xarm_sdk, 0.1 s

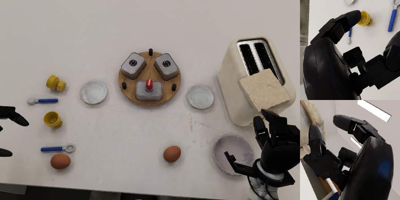R 278 -259 176, 99 9 -8, 8 -1 100, 29, tips 4 66 131, 3 103 127, -40 44 61. L 204 325 137, -13 -73 -67, -97 25 -9, 62, tips -7 -48 133, -8 -121 135, -41 -42 56. Camera 50 -8 677, 45 3 -89, 6 -100 0
right.set_servo_cartesian([278.5, -259.0, 176.1, 94.7, -0.8, 95.4])
right.set_gripper_position(263)
right.move_thumb(4.4, 66.2, 131.0)
right.move_index(2.9, 103.1, 126.8)
right.move_middle(-40.2, 44.5, 60.8)
left.set_servo_cartesian([204.3, 324.9, 136.9, -172.6, -47.7, -109.8])
left.set_gripper_position(564)
left.move_thumb(-6.7, -48.0, 132.7)
left.move_index(-7.8, -121.0, 135.5)
left.move_middle(-40.8, -41.8, 55.8)

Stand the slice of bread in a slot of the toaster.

right.set_servo_cartesian([289.7, -258.7, 173.2, 95.7, -0.8, 94.9])
right.set_gripper_position(331)
right.move_thumb(4.6, 67.0, 130.8)
left.set_servo_cartesian([204.2, 325.1, 137.1, -172.6, -47.8, -109.8])
left.set_gripper_position(618)
left.move_thumb(-6.6, -48.6, 132.7)
